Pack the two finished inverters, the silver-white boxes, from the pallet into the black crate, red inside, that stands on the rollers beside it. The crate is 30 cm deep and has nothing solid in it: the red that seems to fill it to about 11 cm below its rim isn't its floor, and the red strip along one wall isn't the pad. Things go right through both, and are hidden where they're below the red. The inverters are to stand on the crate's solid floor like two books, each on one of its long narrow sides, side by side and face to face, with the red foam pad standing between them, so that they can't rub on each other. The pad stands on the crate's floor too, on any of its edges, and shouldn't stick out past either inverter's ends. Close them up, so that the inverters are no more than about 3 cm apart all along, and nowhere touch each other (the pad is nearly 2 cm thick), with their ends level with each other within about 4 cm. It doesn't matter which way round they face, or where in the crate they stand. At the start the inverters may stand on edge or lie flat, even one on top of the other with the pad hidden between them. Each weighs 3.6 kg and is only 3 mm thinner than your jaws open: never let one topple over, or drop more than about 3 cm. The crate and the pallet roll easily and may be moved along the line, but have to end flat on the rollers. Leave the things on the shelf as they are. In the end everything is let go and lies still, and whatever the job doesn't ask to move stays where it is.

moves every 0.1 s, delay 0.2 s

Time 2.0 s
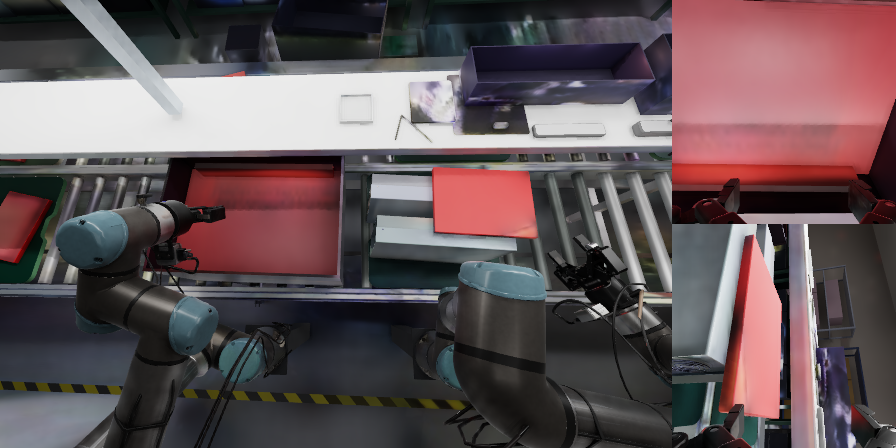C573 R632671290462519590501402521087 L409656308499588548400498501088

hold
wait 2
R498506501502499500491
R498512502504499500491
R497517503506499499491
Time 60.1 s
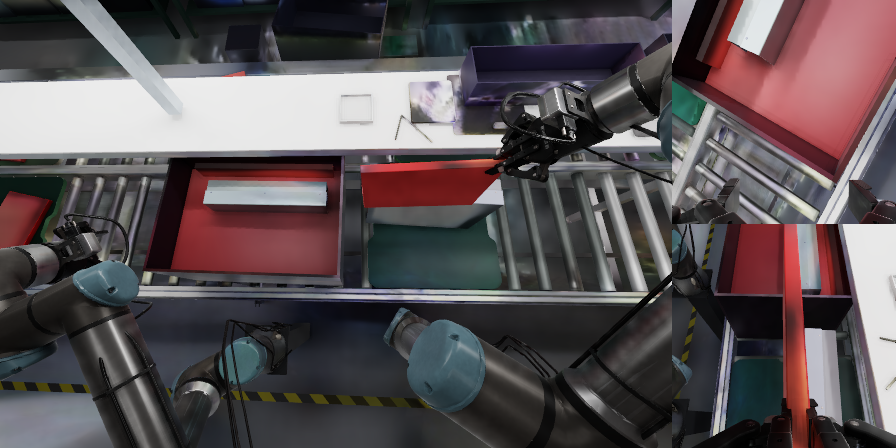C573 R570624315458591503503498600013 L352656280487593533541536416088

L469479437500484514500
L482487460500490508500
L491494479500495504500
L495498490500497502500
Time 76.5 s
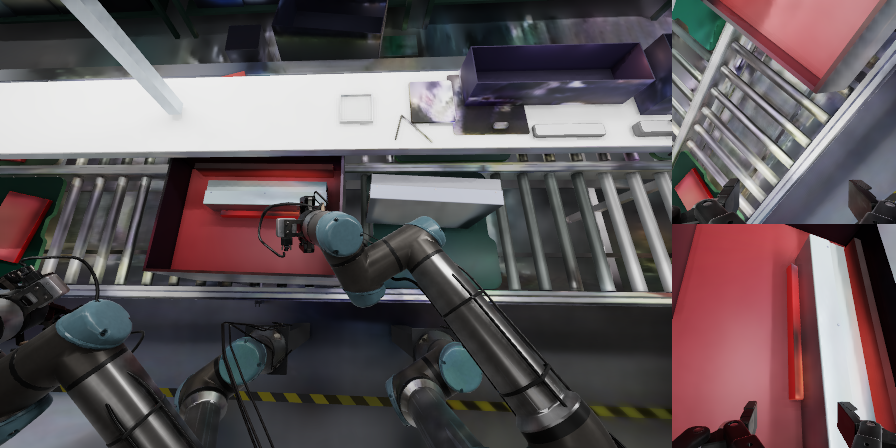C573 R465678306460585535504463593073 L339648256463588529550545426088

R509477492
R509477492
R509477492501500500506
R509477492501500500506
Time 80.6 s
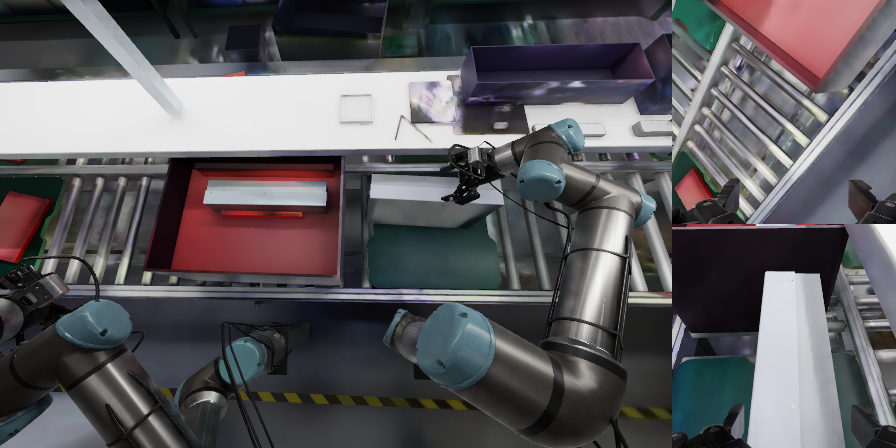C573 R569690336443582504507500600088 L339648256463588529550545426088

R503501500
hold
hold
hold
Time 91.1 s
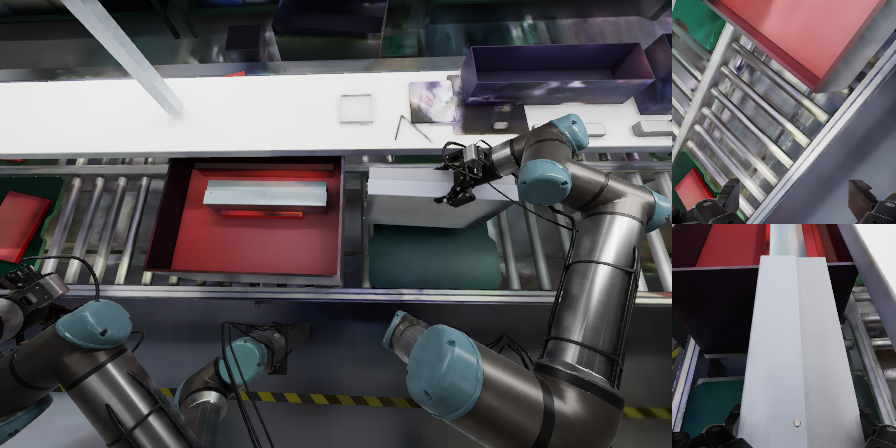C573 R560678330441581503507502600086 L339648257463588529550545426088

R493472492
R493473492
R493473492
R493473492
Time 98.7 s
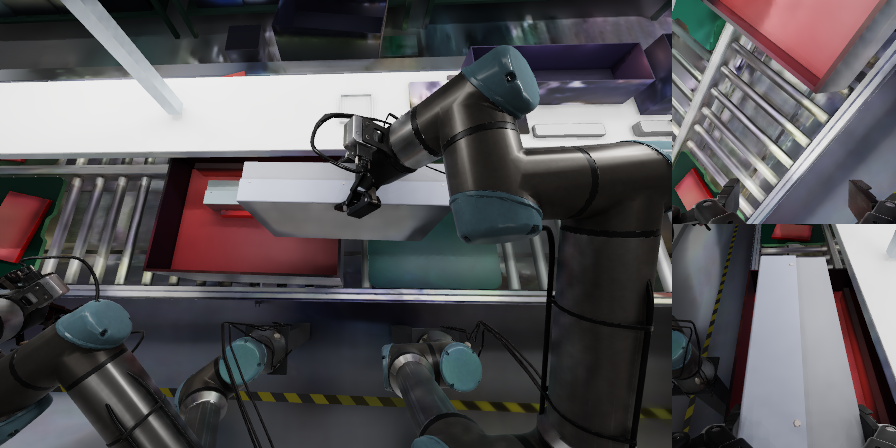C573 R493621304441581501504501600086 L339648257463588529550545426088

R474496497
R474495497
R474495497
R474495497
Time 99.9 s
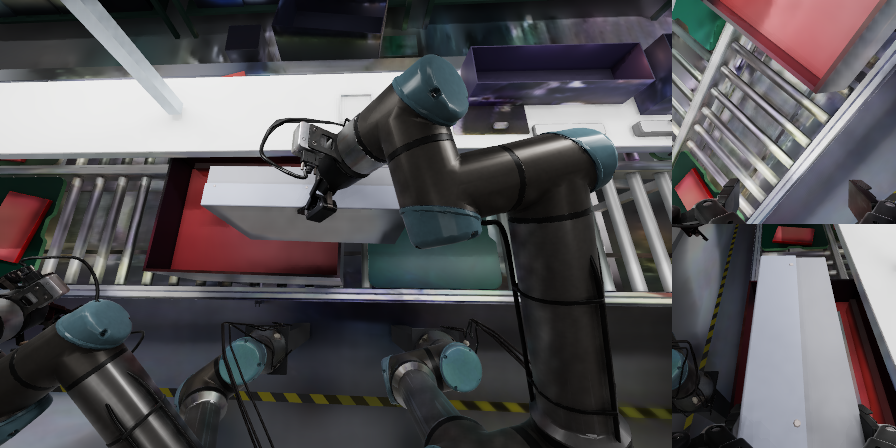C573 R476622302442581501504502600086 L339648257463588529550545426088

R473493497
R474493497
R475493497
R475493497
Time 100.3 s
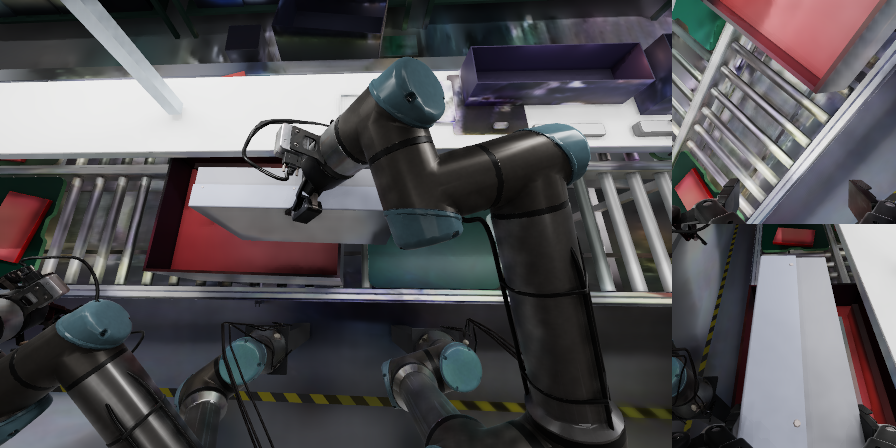C573 R470622302442581501504502600086 L339648257463588529550545426088

R474493497
R474493497
R474493497
R474493497
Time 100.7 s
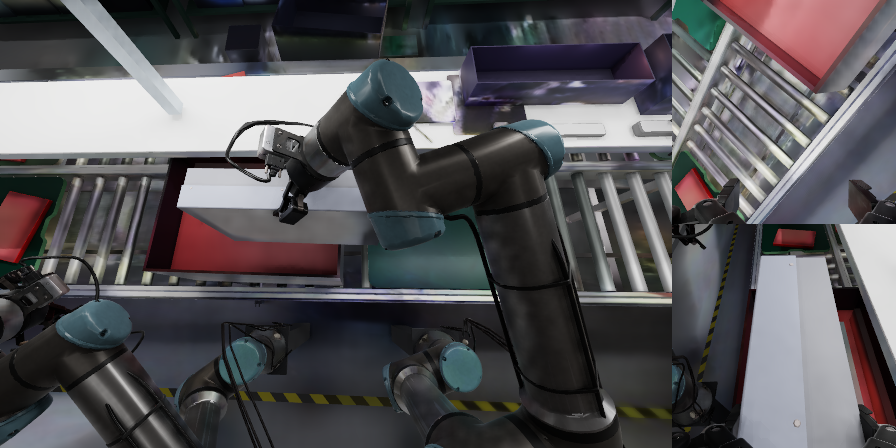C573 R464622302442581501504502600086 L339648257463588529550545426088

R474492497
R475492497
R475492496
R474492496
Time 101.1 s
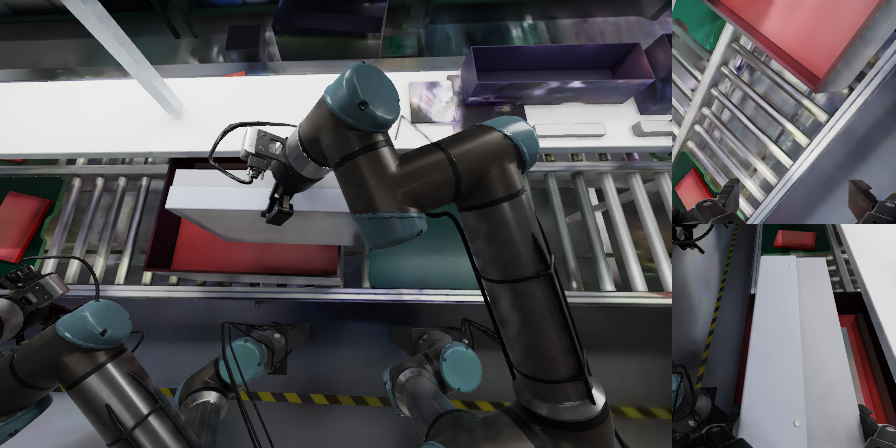C573 R458622301442581501504502600086 L339648257463588529550545426088

R474492496
R474492496
R474492497
R474492497
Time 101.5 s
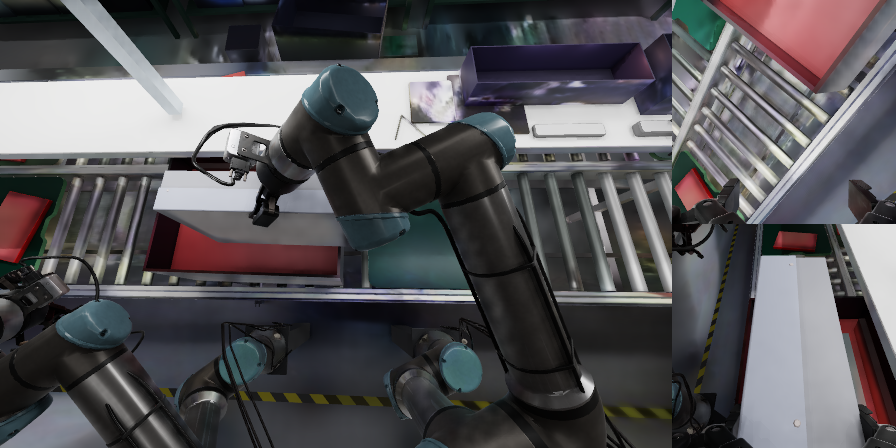C573 R453622301442581501504502600086 L339648257463588529550545426088

R473492497
R475492497
R475492496
R475492496
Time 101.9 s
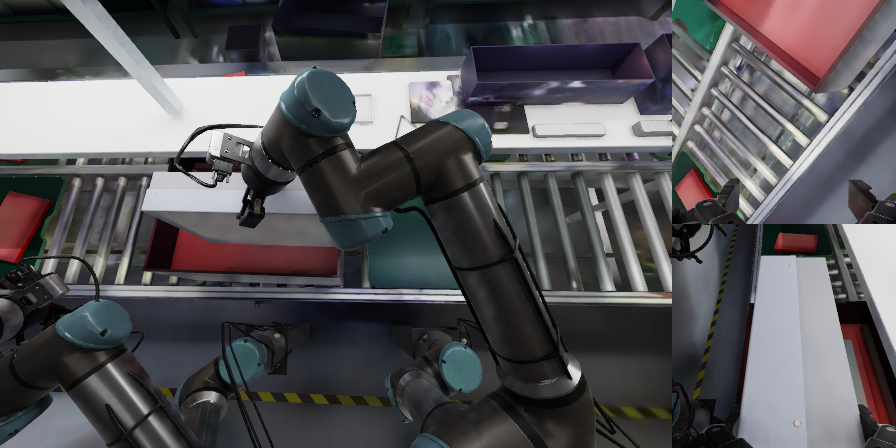C573 R447622300442582501504502600086 L339648257463588529550545426088

R475492496
R476492496
R478491497
R480491497
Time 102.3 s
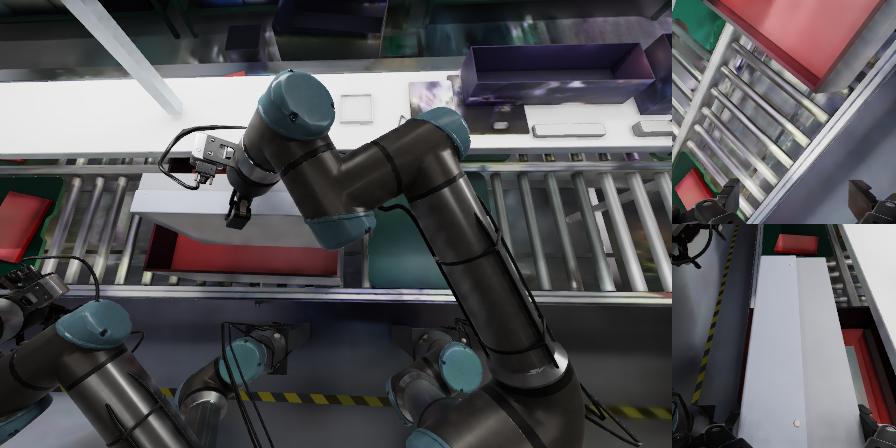C573 R441622300442582501504502600086 L339648257463588529550545426088

R481491497
R483491497
R484491497
R486491498
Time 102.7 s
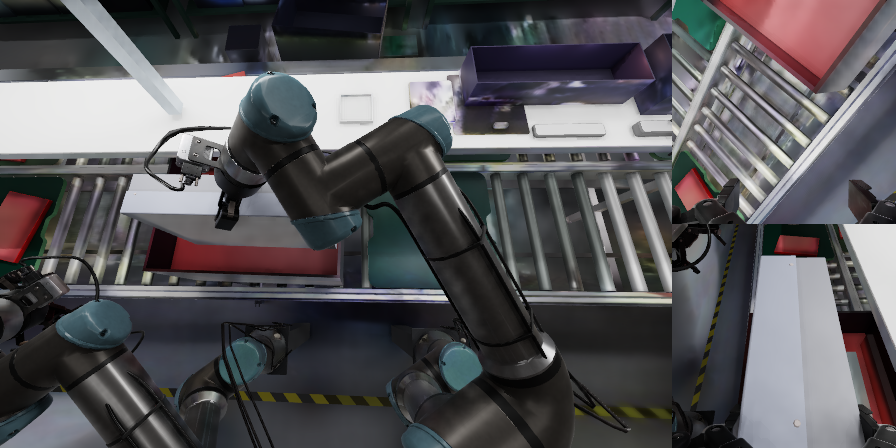C573 R436622299442582501504502600086 L339648257463588529550545426088

R488491498
R489491498
R490491498
R490491498
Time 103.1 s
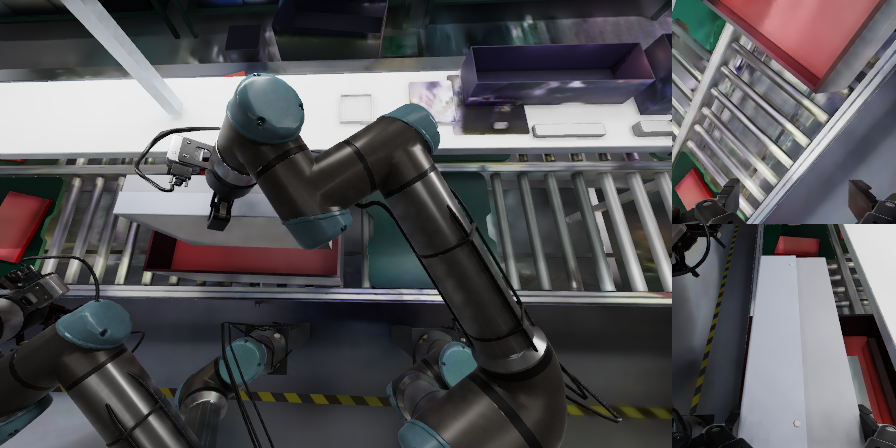C573 R433622299442582501504502600086 L339648257463588529550545426088

R491491498
R492491498
R492491498
R493491498
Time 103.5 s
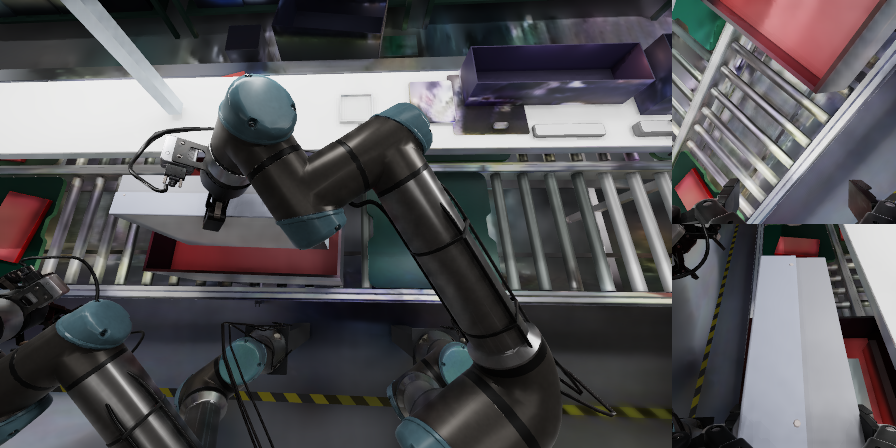C573 R431622299442582501504502600086 L339648257463588529550545426088

R494491498
R494491498
R494491498
R494491498
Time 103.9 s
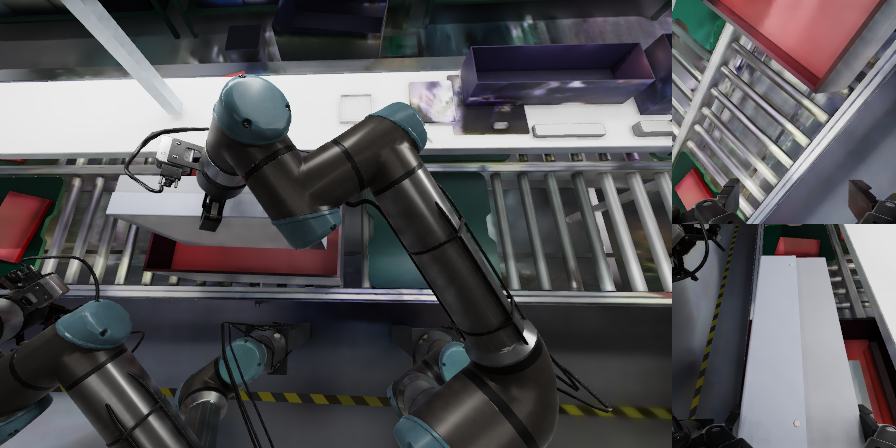C573 R430622299442582501504502600086 L339648257463588529550545426088

R494491498
R495491498
R495491498
R495491498
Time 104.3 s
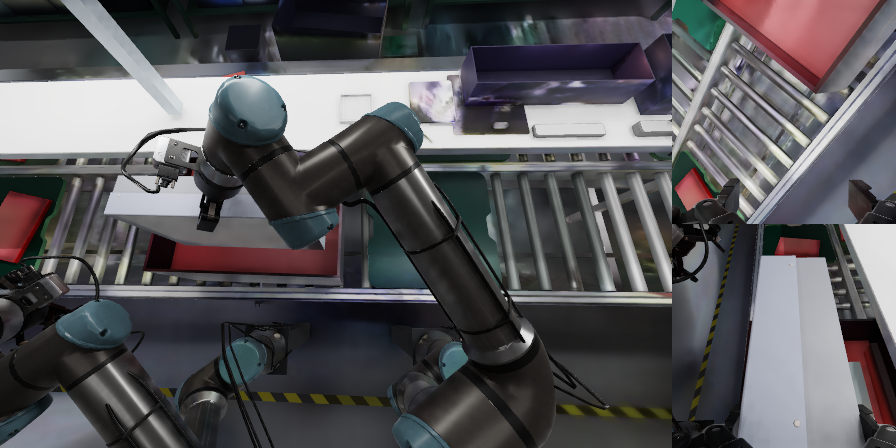C573 R428622299442582501504502600086 L339648257463588529550545426088

R495491498
R494491498
R495491498
R496491498
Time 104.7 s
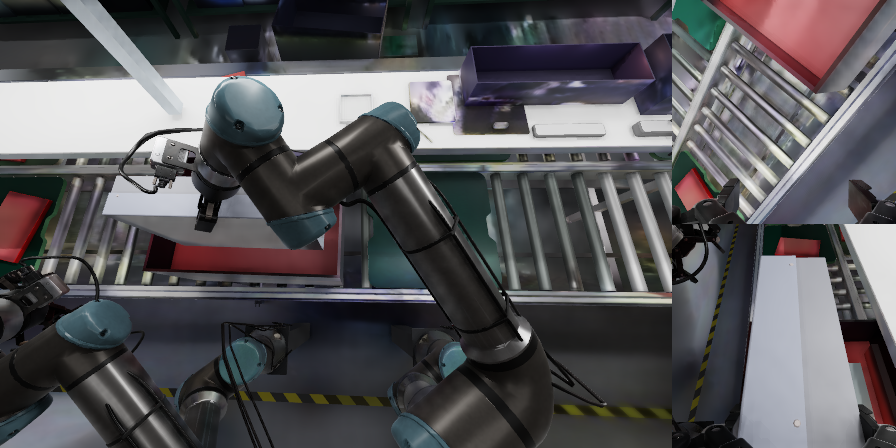C573 R428622299442582501504502600086 L339648257463588529550545426088

R498491498
R498490498
R499490498
R499490498
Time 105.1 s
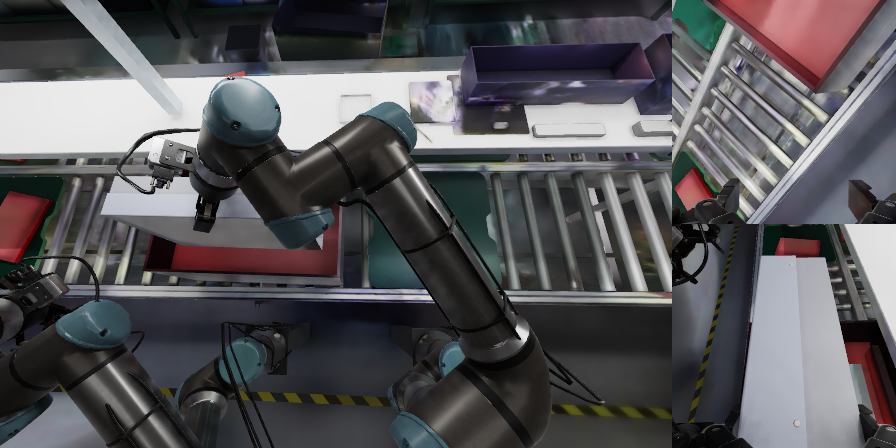C573 R427622299442582501504502600086 L339648257463588529550545426088

R499491499
R499491499
R499491499
R499491499
R499491498
R499491498
R499491498
R499497498
R499503498
R499509498
R499507497
R500507496
R500508496
R500510496
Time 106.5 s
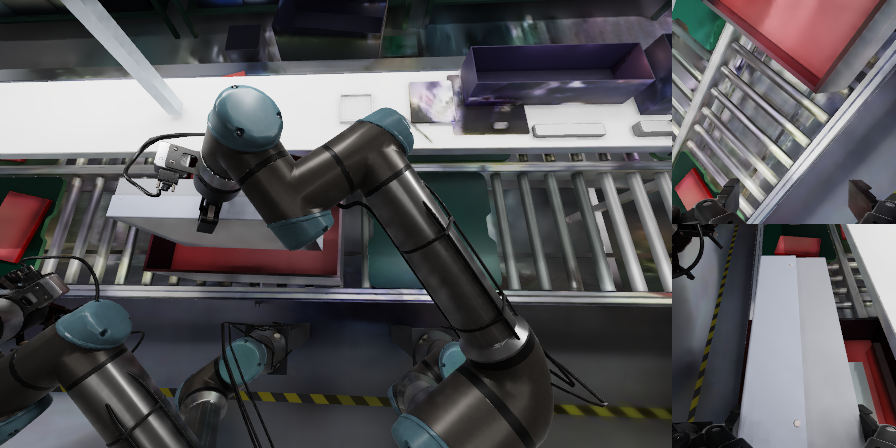C573 R427626299442582501504502600086 L339648257463588529550545426088

R500512496
R500514496
R500514496
R499512496
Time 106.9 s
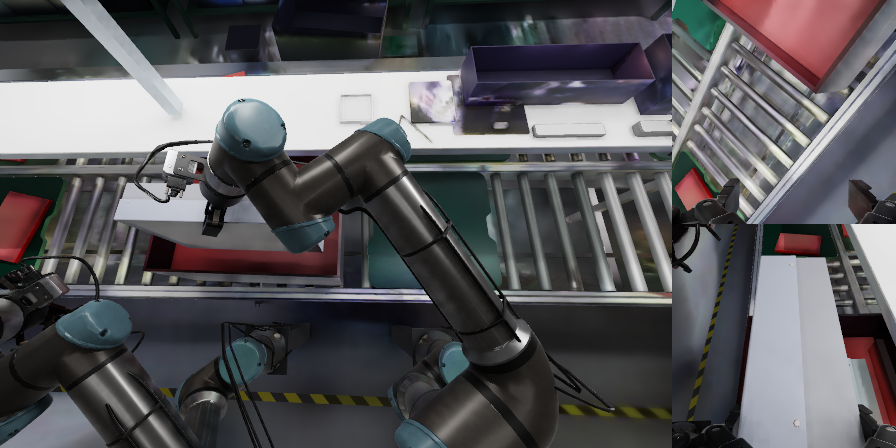C573 R427631299442582501504502600086 L339648257463588529550545426088

R499512496502499502490
R499512497
R499512497
R499513497
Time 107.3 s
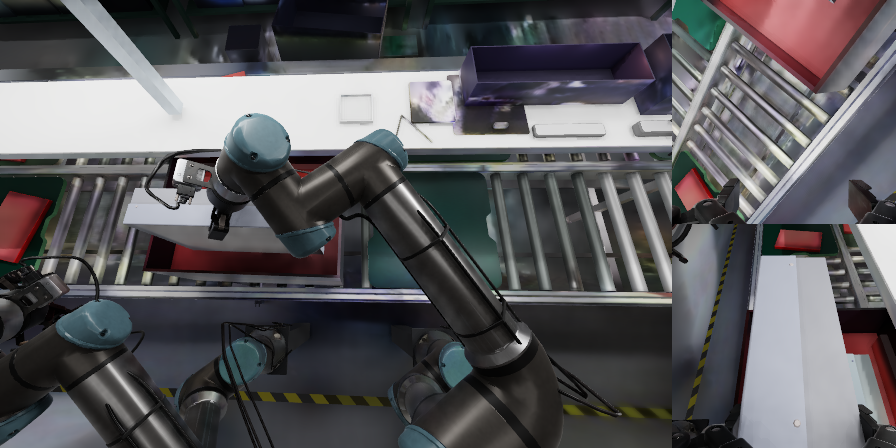C573 R427637298442582501504502600086 L339648257463588529550545426088

R499513496
R499514496
R499514496
R499510496
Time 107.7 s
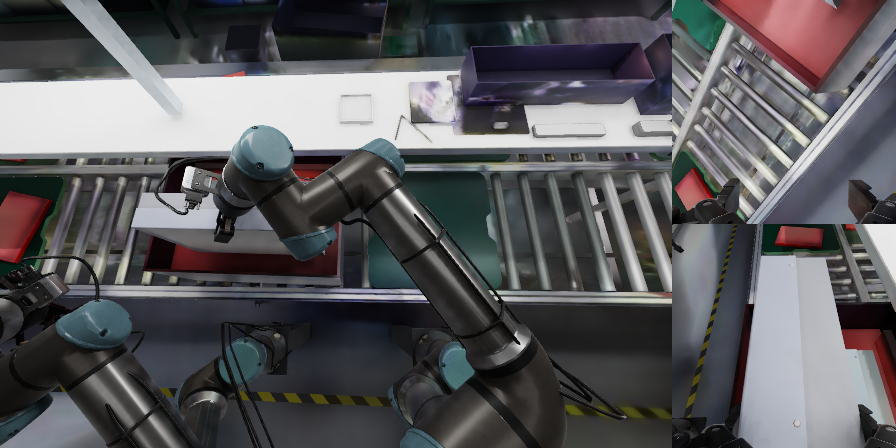C573 R427642298442582501504502600086 L339648257463588529550545426088

R499510497
R499510497
R499511497
R499513497
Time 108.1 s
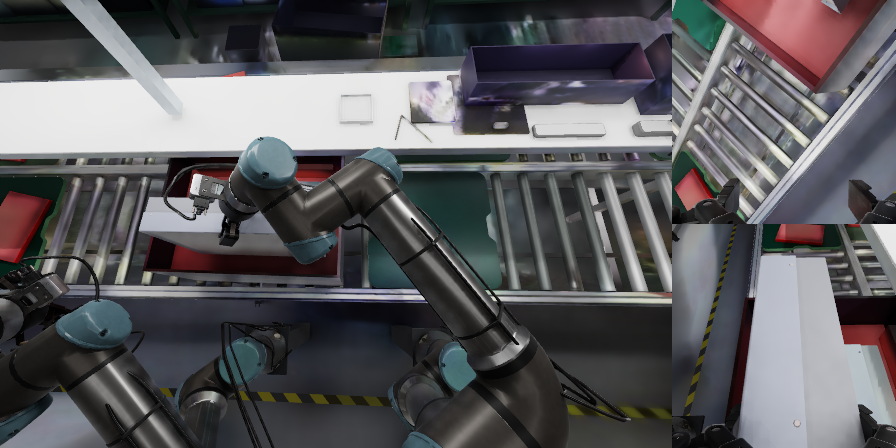C573 R427648298442582501504502600086 L339648257463588529550545426088

R499513497
R499514497
R499514497
R499510497
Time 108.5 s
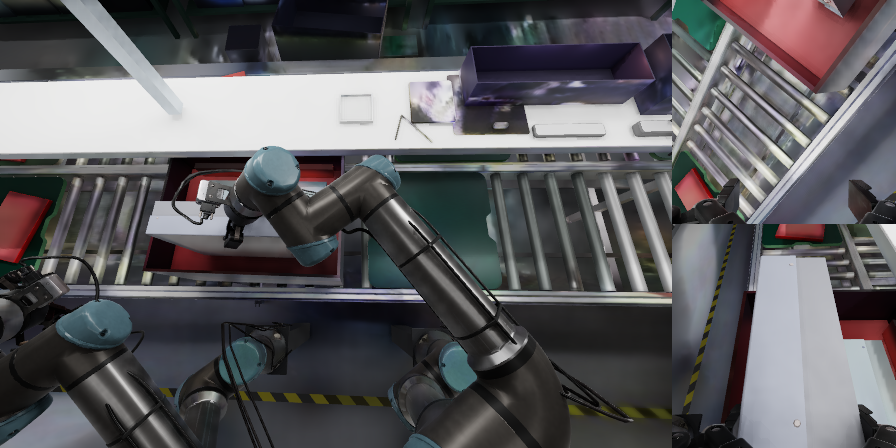C573 R427653298442582501504502600086 L339648257463588529550545426088

R499510497
R499510497
R499511497
R498513497
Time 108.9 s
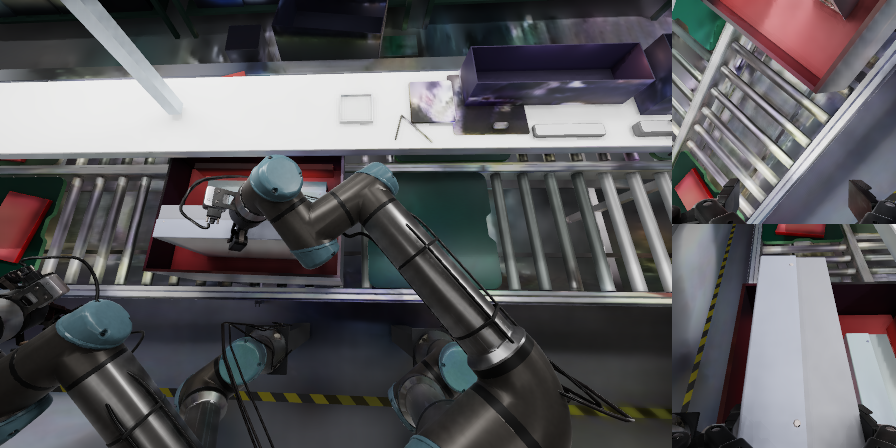C573 R427659297442582501504502600086 L339648257463588529550545426088

R498513497
R498514498
R498514498
R498510498
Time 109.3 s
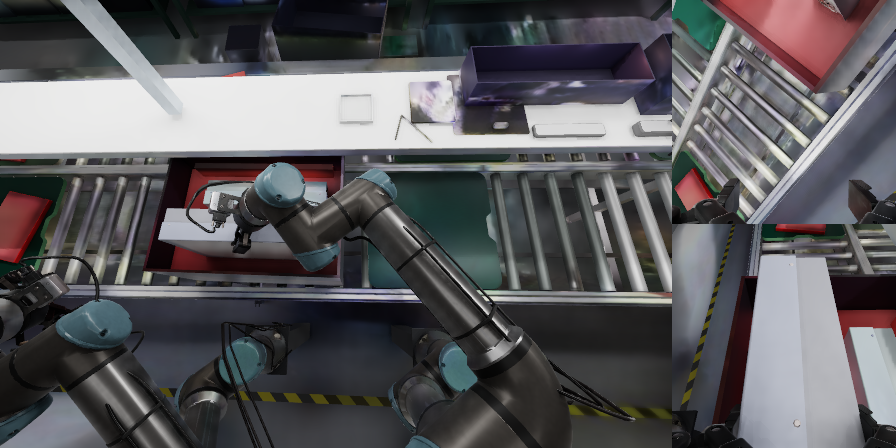C573 R427664297442582501504501600086 L339648257463588529550545426088

R498511498
R498512498
R498514499
R498516499
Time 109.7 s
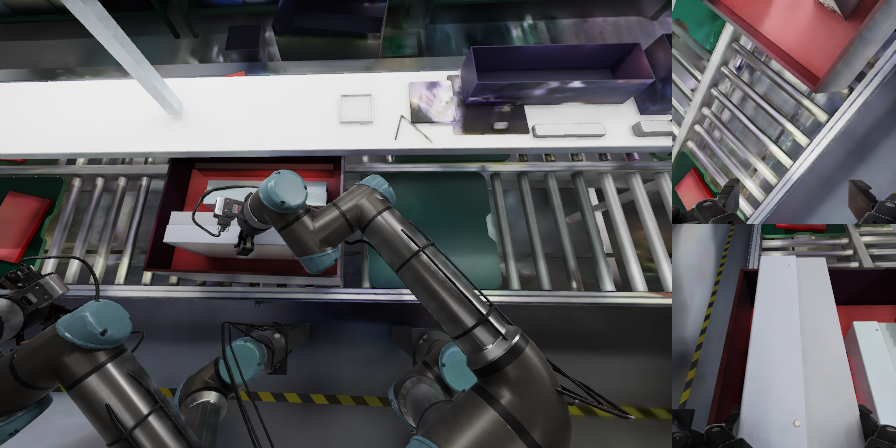C573 R427669296442582501504501600086 L339648257463588529550545426088

R498517499
R498517499
R498517499
R498513499
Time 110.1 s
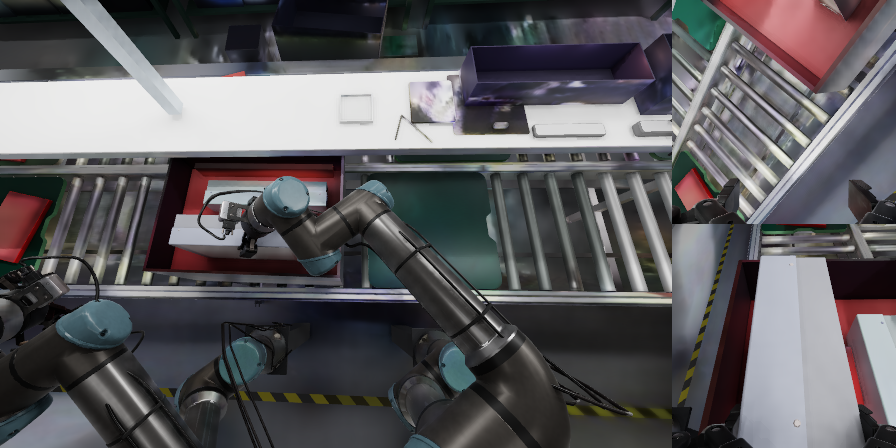C573 R427674296442582501504501600086 L339648257463588529550545426088

R498513499
R498512499
R498512499
R497512499
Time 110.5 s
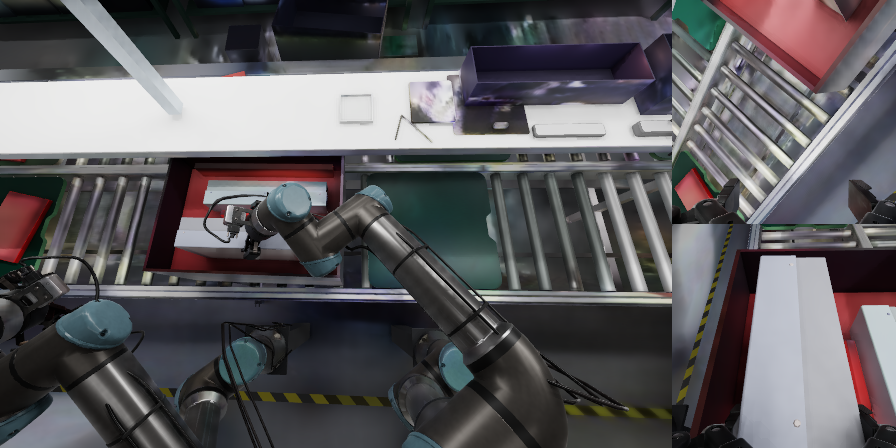C573 R427680296442582501504501600086 L339648257463588529550545426088

R497511499
R497509499
R497508499
R498506499
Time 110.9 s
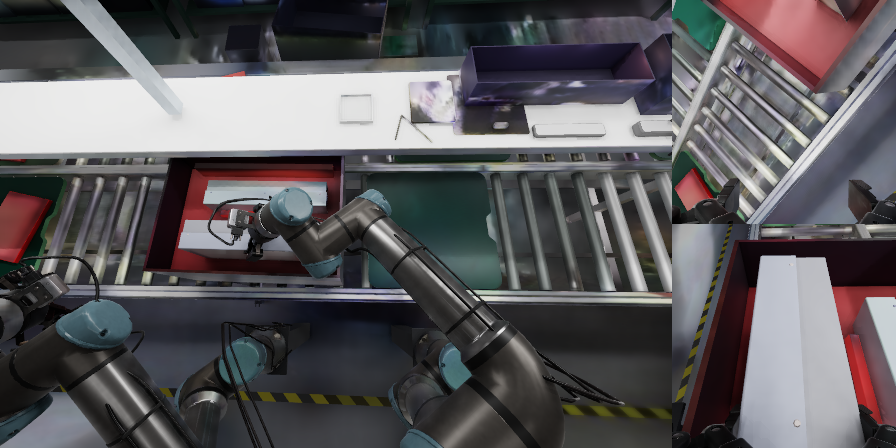C573 R427685296442582501504501600086 L339648257463588529550545426088

R498505500
R498504500
R497503500
R497502500
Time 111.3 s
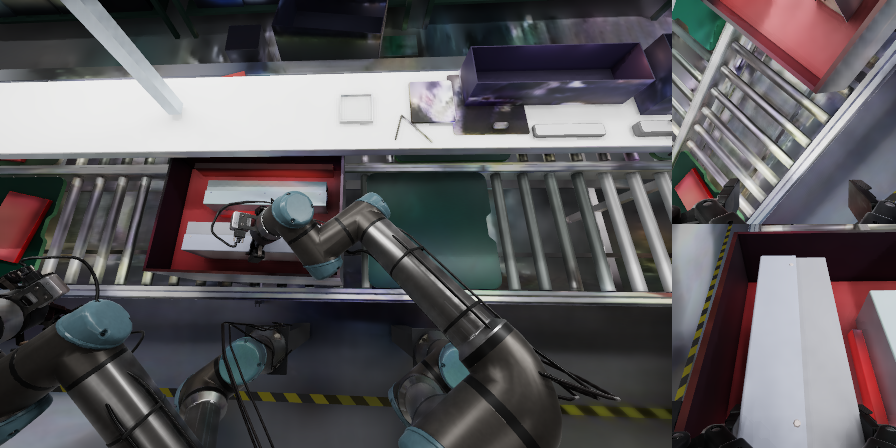C573 R427688295442582501504501600086 L339648257463588529550545426088

R497501500
R497500500
R498499500
R498498500
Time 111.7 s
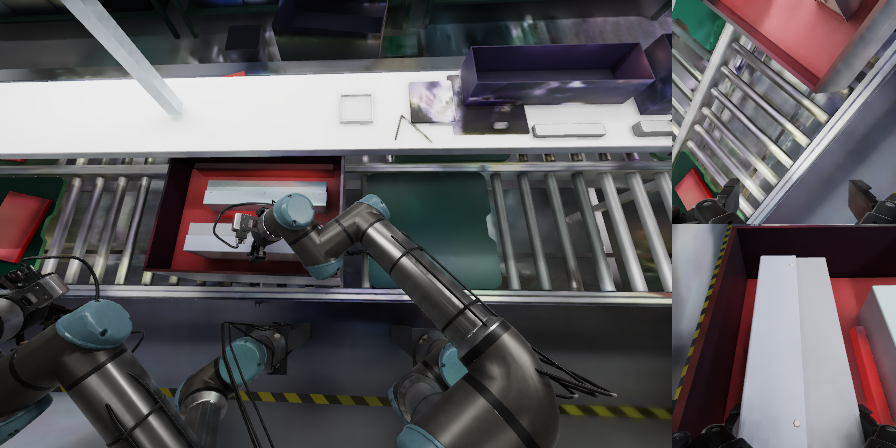C573 R427690295442582501504501600086 L339648257463588529550545426088

R498498500
R497497500
R497497500
R497497500
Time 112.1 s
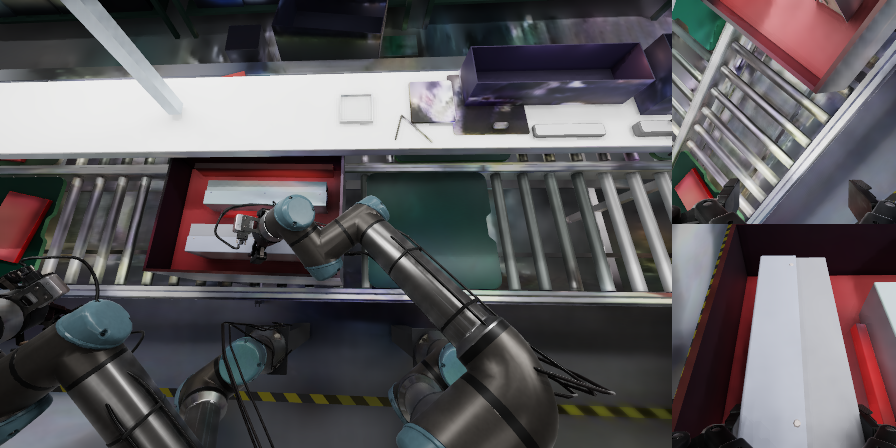C573 R427692295442582501504501600086 L339648257463588529550545426088

R497497500
R497497500
R498497500
R498497500
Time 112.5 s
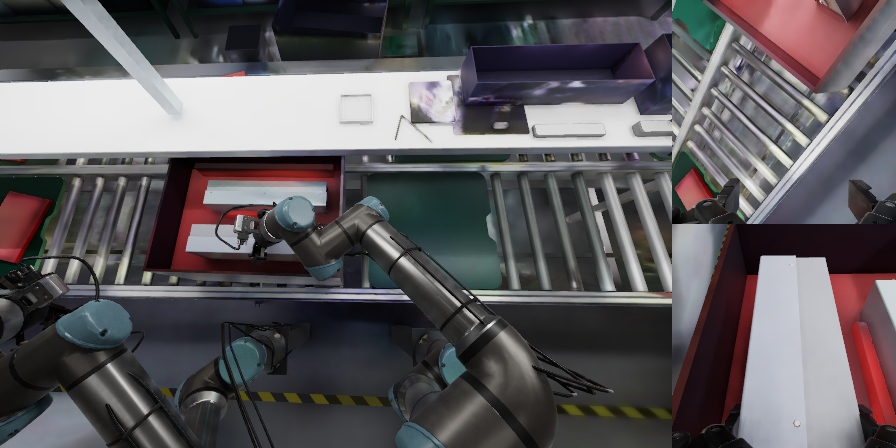C573 R427693295442582501504501600086 L339648257463588529550545426088

R498497500
R497496500
R497496501
R497495501
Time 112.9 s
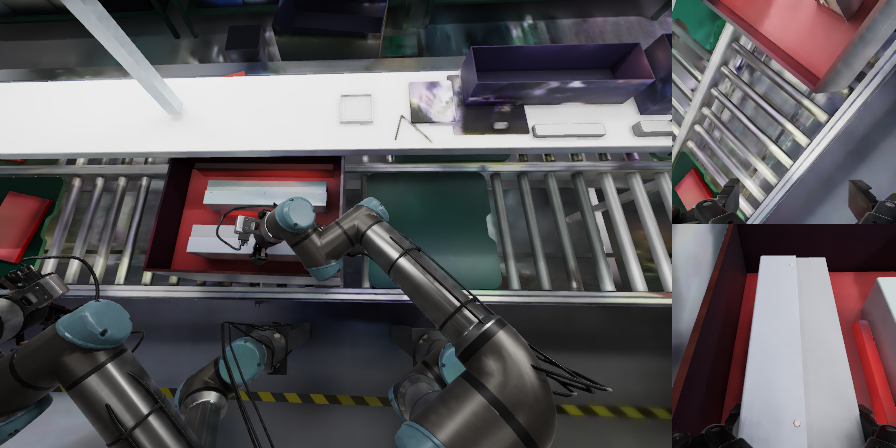C573 R427694295442582501504501600086 L339648257463588529550545426088

R497495501
R497494500
R497493500
R498493500
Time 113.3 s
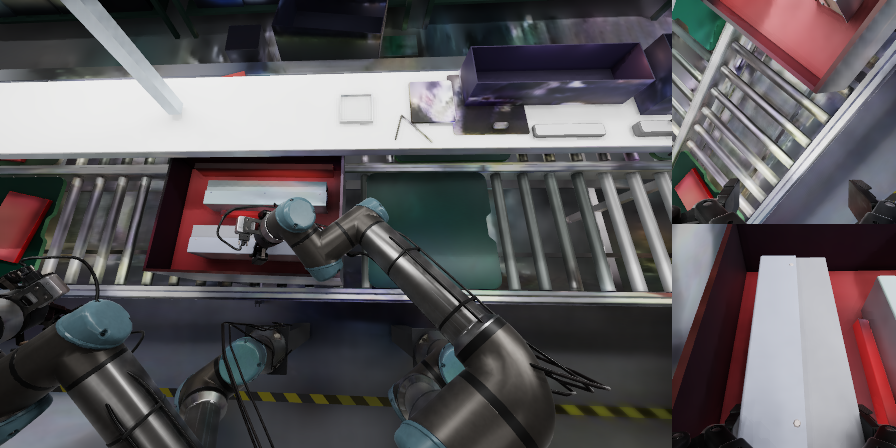C573 R427694295442582501504501600086 L339648257463588529550545426088

R498493500
R498493500
R497492501
R497492501
R497491501
R497492501
R497492501
R497492501
R497497501
R497503501502500503490
R497508502502500503490
R497513501502500503490
R497512504502500503490
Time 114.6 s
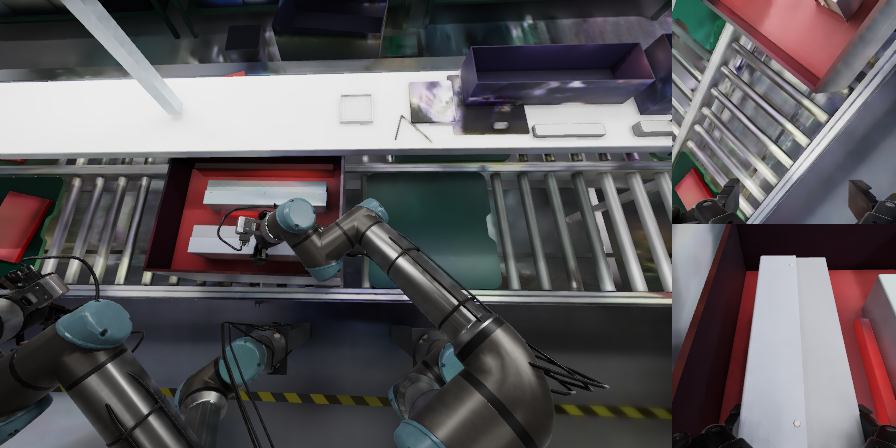C573 R427696295442581501504501600086 L339648257463588529550545426088

R497510507502500503490
R497505510502499503490
R497501513502499502490
R497497515
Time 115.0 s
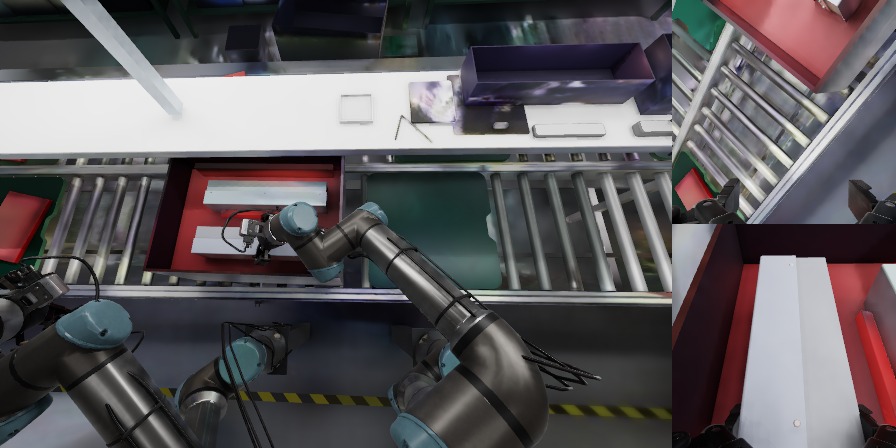C573 R427700296441581502504500600086 L339648257463588529550545426088

R497494516
R497492517
R497492517
R497492517
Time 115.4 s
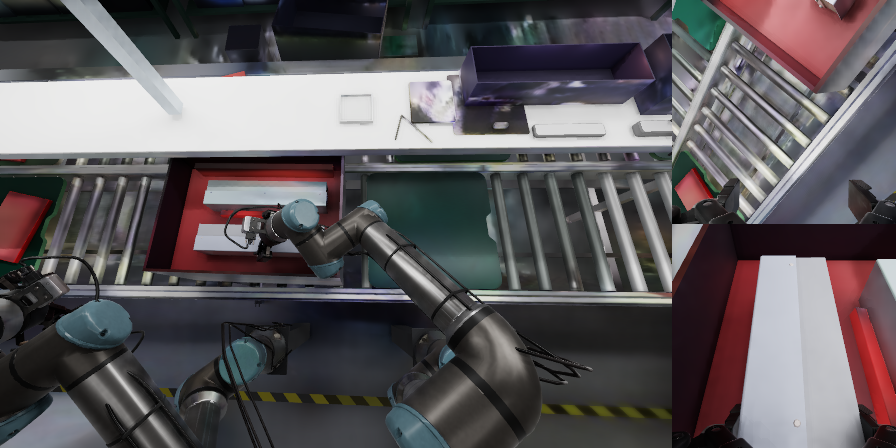C573 R427702299441581502503500600086 L339648257463588529550545426088

R497491517
R497491517
R497491517
R497491513
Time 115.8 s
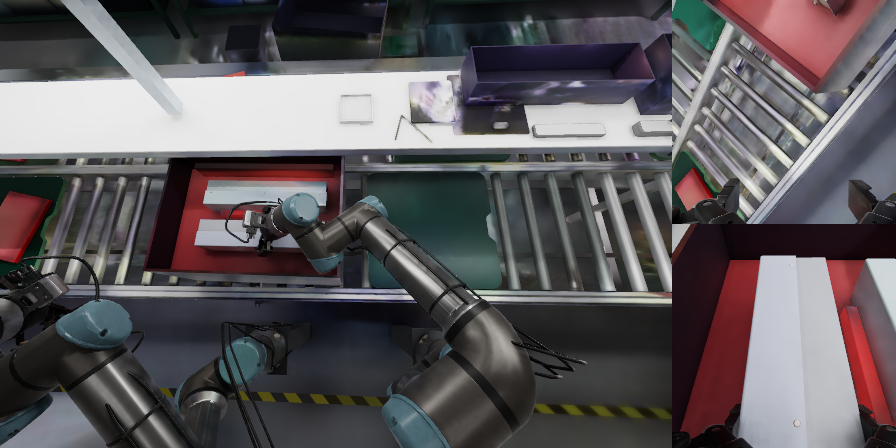C573 R427702303441581502503500600086 L339648257463588529550545426088

R498491512
R498491512
R498491511
R497491511
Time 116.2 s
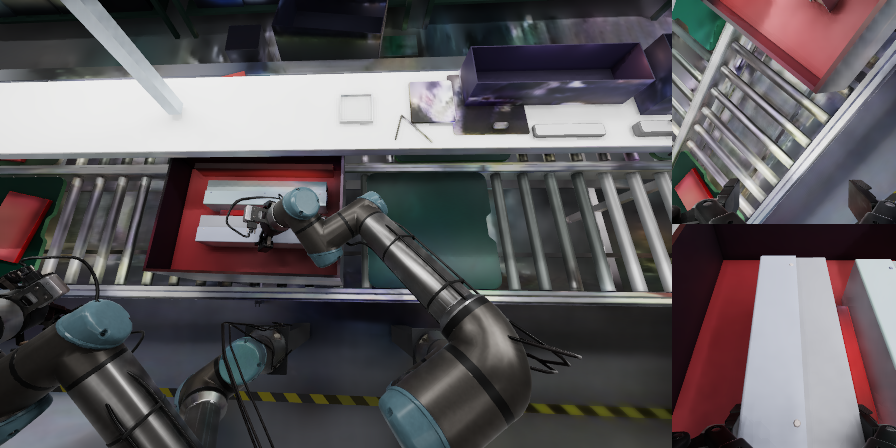C573 R427702306441581502503500600086 L339648257463588529550545426088

R497491510
R497491510
R497491509
R497491507
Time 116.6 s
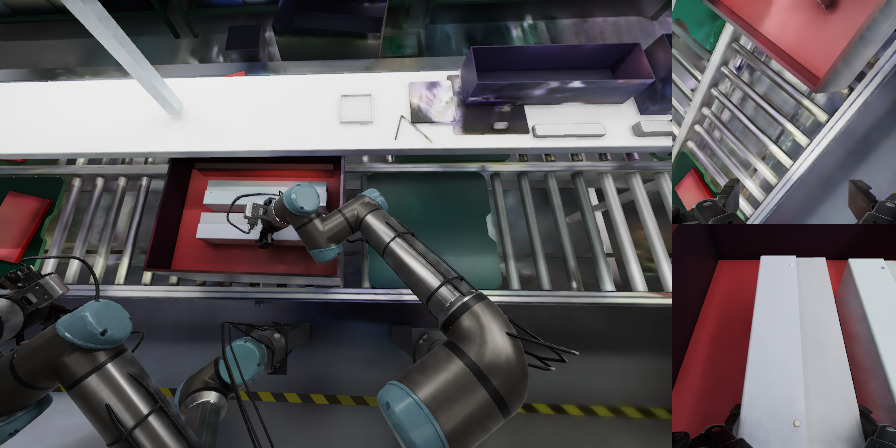C573 R428702308441581502503500600086 L339648257463588529550545426088

R497493505
R497494503
R497495502
R497495502
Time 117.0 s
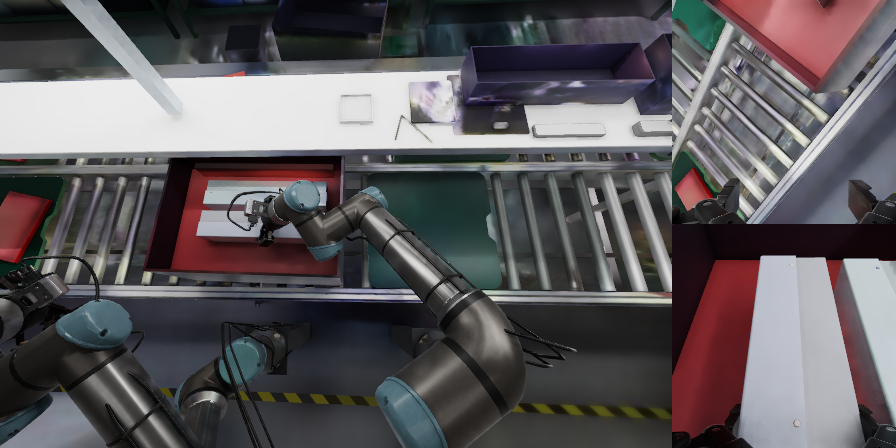C573 R428702310441581502503500600086 L339648257463588529550545426088

R497496502
R497496501
R497497501
R497496501
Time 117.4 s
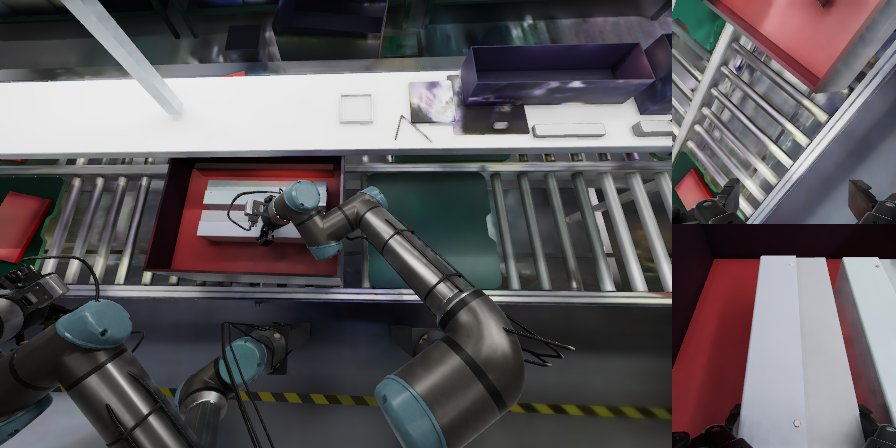C573 R428703310441581502503500600086 L339648257463588529550545426088

R497496501
R497497501
R498498501
R498499500
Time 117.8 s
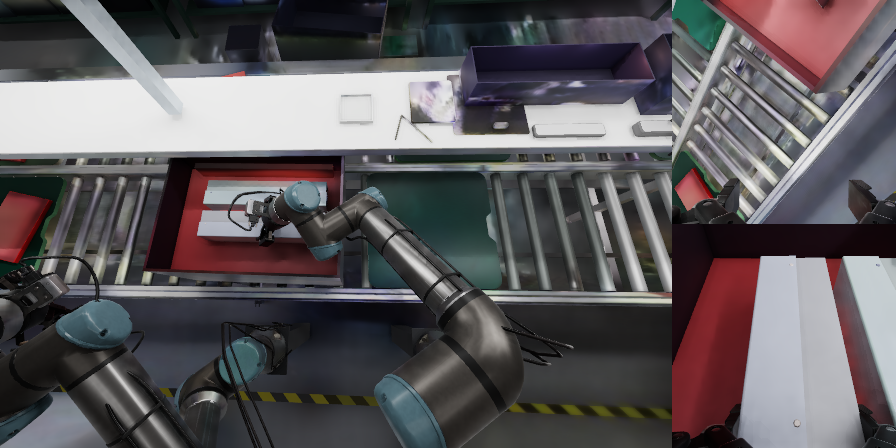C573 R427703310441580502503500600086 L339648257463588529550545426088

R498500500
R499501500
hold
hold
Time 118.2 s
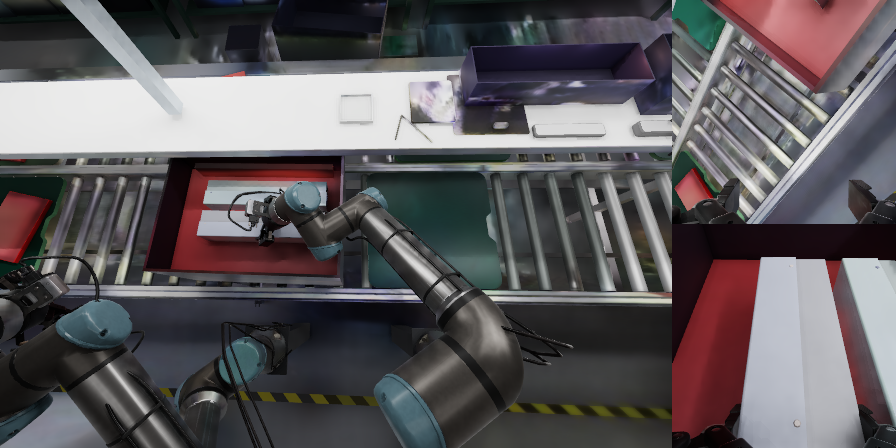C573 R427703310440580503503499600086 L339648257463588529550545426088

hold
hold
hold
R499500499500500500514
